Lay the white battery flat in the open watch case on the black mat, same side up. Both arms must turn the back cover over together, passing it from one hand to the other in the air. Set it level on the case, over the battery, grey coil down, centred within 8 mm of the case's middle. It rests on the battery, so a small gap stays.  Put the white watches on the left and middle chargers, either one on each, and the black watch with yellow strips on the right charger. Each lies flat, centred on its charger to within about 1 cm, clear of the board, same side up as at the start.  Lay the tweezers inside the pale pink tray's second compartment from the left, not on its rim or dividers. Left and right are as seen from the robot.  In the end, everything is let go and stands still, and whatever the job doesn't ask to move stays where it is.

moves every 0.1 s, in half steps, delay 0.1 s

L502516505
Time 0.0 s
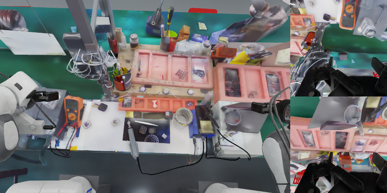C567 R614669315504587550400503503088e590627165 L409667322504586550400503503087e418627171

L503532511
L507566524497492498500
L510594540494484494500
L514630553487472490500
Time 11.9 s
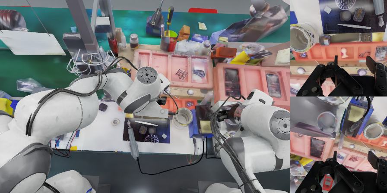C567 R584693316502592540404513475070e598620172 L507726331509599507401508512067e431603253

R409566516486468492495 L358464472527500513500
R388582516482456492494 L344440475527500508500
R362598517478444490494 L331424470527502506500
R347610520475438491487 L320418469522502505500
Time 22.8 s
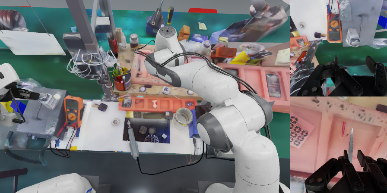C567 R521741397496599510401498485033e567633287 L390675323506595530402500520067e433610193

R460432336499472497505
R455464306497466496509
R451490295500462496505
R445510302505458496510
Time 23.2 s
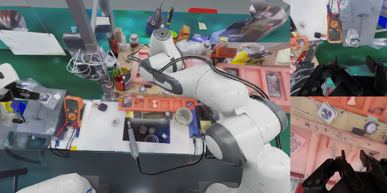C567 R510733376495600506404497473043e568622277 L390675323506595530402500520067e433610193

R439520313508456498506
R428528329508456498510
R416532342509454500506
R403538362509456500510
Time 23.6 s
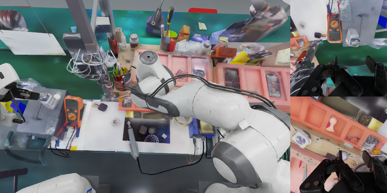C567 R497738350495600505411498455055e566616268 L390675323506595530402500520067e433610193

R391544375509456500506
R385550390509460500509
R375556403509464500505
R387566424508470502507
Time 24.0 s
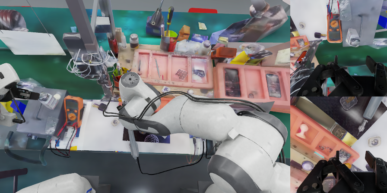C567 R481743333495600505420498440063e561616264 L390675323506595530402500520067e433610193

R395572442508474502500
R415572467507480504506
R432572483507484504500
R451566498507488504505
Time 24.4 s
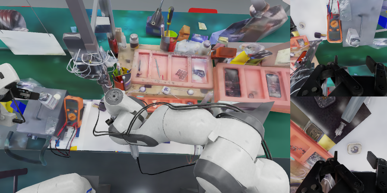C567 R468753322494600505428499431071e553622265 L390675323506595530402500520067e433610193

R461560504507488504500
R471550507507492504500
R477542508505492503500
R482532508505494503500
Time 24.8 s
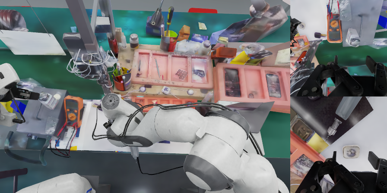C567 R464761321494600504430499428073e549628268 L390675323506595530402500520067e433610193

R482526508507494504500
R484520507507494504500
R485518506507494504500
R488512505507496504500
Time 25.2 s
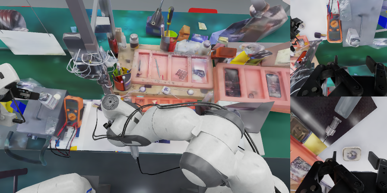C567 R463765322494600504431499428073e547630270 L390675323506595530402500520067e433610193

R488506505507496504500
R490502506507496504500
R490502506507496504500
R490502506508496502500
R491502504508496502500
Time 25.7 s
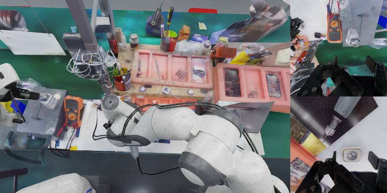C567 R463766322494600504431499428073e547631270 L390675323506595530402500520067e433610193

R492502502506496501500
R496502500
hold
hold
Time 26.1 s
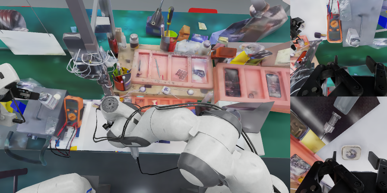C567 R461767322493600507432500426073e546631270 L390675323506595530402500520067e433610193

hold
hold
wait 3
R501504498499504502500
R500508500499508502500
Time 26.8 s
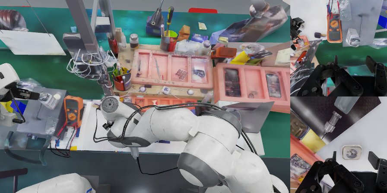C567 R461767323493599507432501426073e546632270 L390675323506595530402500520067e433610193

R502512501500508500500
R502514501500508500500
R500512500
R498508499
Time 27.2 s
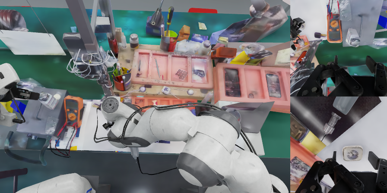C567 R462768323493599508429501429073e545632270 L390675323506595530402500520067e433610193

R497504501
hold
hold
hold
R497500501500500500460
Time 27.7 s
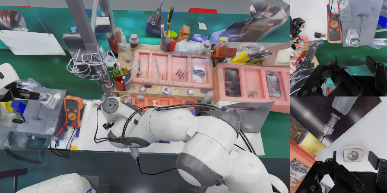C567 R462768323493599508429501430073e545632270 L390675323506595530402500520067e433610193

R498500499500500500460
R498500499500500500460
R497500501499500502460
R499500502497500501460
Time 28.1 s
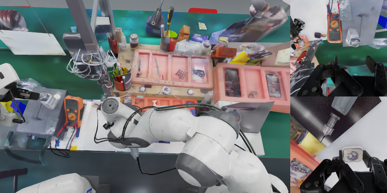C567 R461768323493599508429501429044e545632270 L390675323506595530402500520067e433610193

R500500500498500499460
R501484498498500499460
R504466497498502499460
R511430497498506499490
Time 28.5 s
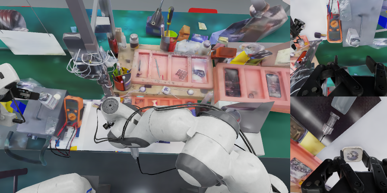C567 R461768323493599508429501430044e546631269 L390675323506595530402500520067e433610193

R519396495498512499490
R552368509497522498490
R587354521495530497490
R628376541494536494490
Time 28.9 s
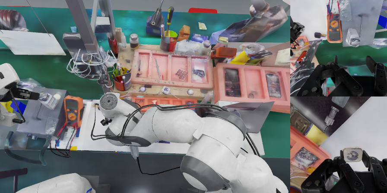C567 R461757326491599510425500434044e549627267 L390675323506595530402500520067e433610193

R656404557494538494490
R665438569494538494490
R661458576493538496490
R641474580493538496490
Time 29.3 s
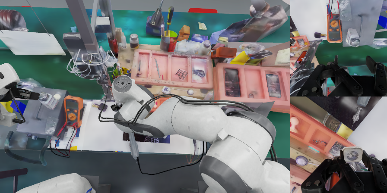C567 R479743340494599511414500450044e558618265 L390675323506595530402500520067e433610193

R615480585493536496490
R584488576494530499490
R556494572494524499490
R532508561494518499490
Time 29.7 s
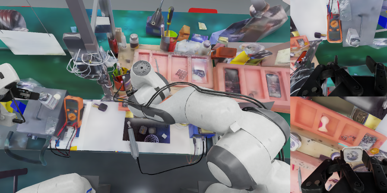C567 R496740356496599512406501465044e564617268 L390675323506595530402500520067e433610193

R518522554492516498490
R509534542492512498490
R503538531492510498490
R502536522494508499490
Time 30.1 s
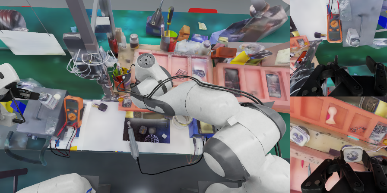C567 R500743364497599513404501472044e563621272 L390675323506595530402500520067e433610193

R501530514494506499490
R500524509494504499490
R499518506496504500490
R500514504
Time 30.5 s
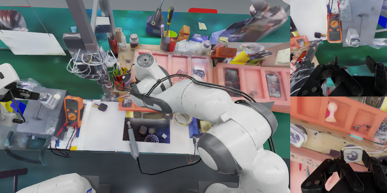C567 R500748367498599512403501474044e561624275 L390675323506595530402500520067e433610193

R500512504
R501508503
R501504503
hold
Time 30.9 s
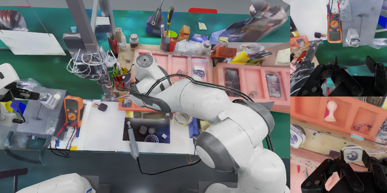C567 R500749368498599511403501475044e561626276 L390675323506595530402500520067e433610193

hold
hold
hold
hold
hold
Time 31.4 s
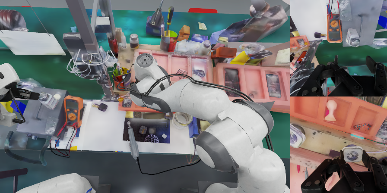C567 R500749368498599511403501475044e561626277 L390675323506595530402500520067e433610193

R500500496
R500500496
R498500495
R498498495
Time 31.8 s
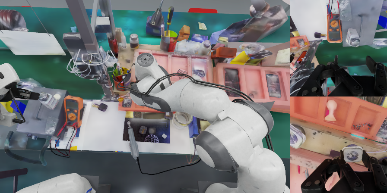C567 R500750368498599511403501476044e561626277 L390675323506595530402500520067e433610193

hold
hold
hold
hold
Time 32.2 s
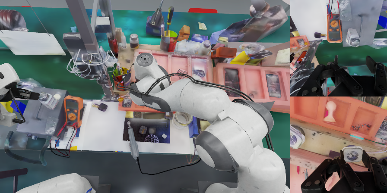C567 R500750368498599510403500476044e561626277 L390675323506595530402500520067e433610193

R503500499500498500519
R501500498500498500519
R501500498500498500519
R501500498500498500511
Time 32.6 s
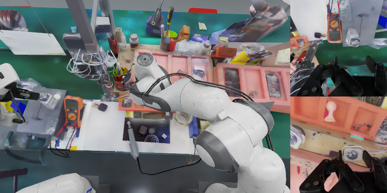C567 R500750368498599510403500476056e561626277 L390675323506595530402500520067e433610193

R501484489
R503468479
R498446442500512500500
R496428409501524498500
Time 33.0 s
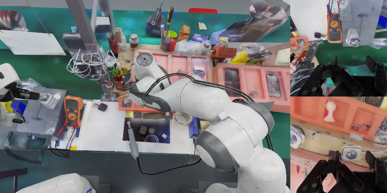C567 R499748367498599510403500475062e561624275 L390675323506595530402500520067e433610193

R481446366504546497505
R466470335505562496505
R434502347508574493507
R406526372512580491500
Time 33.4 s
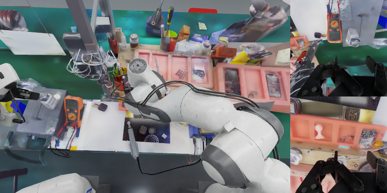C567 R490742348500600510400500500068e559619267 L390675323506595530402500520067e433610193

R378538419514578492500
R360544456516574493500
R345546494516570493500
R337550517517568494500
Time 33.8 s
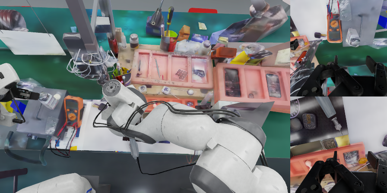C567 R473746333506599511405502532070e550622261 L390675323506595530402500520067e433610193

R347556532517560494505
R360560539517554494505
R386562544516546495505
R407562549515540497500
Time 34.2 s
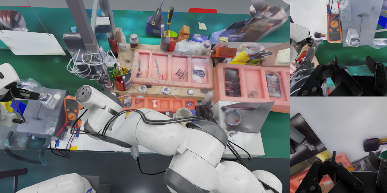C567 R453752333512598513418502557075e536638262 L390675323506595530402500520067e433610193

R433558550514532499500
R451552551512526500500
R468542546509520500500
R478534540509516500500
